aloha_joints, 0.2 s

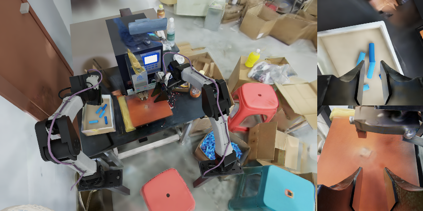R joints 20 129 107 -60 -74 -82, 369 0 142, -30 92 -27, 95 31 0, 37. L joints 7 94 64 -20 15 17, 410 313 108, 64 -19 -74, -27 -96 1, 26. Camera -150 12 887, 53 -4 -85, -10 -100 -2
[0.115, 1.647, 1.119, -0.352, 0.269, 0.293, 0.30, 0.352, 2.244, 1.862, -1.051, -1.297, -1.428, 0.42]

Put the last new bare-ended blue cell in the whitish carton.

[0.117, 1.610, 1.145, -0.393, 0.276, 0.301, 0.30, 0.352, 2.244, 1.862, -1.051, -1.297, -1.428, 0.43]
